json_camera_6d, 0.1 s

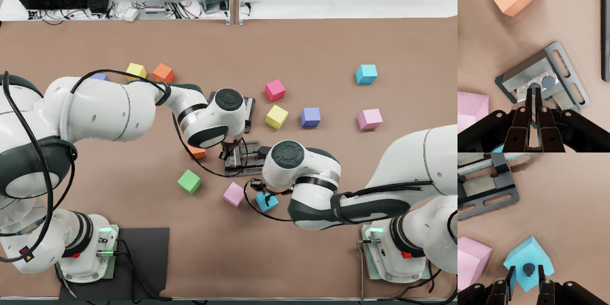R 136 133 940, 2 37 93, 99 14 -7, 30. L 7 -4 1016, 2 36 93, 43 -85 32, 6. Camera 1035, -1 -36 -93
{"right": {"position": [0.136, 0.133, 0.940], "rotation": [0.159, -0.919, 0.360, 0.987, 0.141, -0.073], "gripper": 0.030}, "left": {"position": [0.007, -0.004, 1.016], "rotation": [-0.903, -0.394, 0.170, 0.429, -0.846, 0.318], "gripper": 0.006}}

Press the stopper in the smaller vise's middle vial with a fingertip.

{"right": {"position": [0.138, 0.133, 0.937], "rotation": [0.165, -0.917, 0.364, 0.986, 0.149, -0.071], "gripper": 0.031}, "left": {"position": [0.012, -0.001, 1.025], "rotation": [-0.911, -0.381, 0.159, 0.413, -0.853, 0.319], "gripper": 0.006}}
